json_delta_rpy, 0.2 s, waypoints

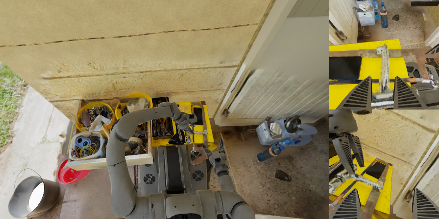R 361 -267 102, 93 -1 -38, 12 -93 33, 118. L 469 -157 68, -7 -50 -87, -99 13 0, 50. Camera 5 53 1199, 50 -1 -87, -6 -100 -2

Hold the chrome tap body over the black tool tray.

{"left": {"position": {"x": -3.0, "y": -10.3, "z": -23.0}, "rotation": {"roll": 0.0, "pitch": -0.1, "yaw": -0.1}, "grip": 0.44}}
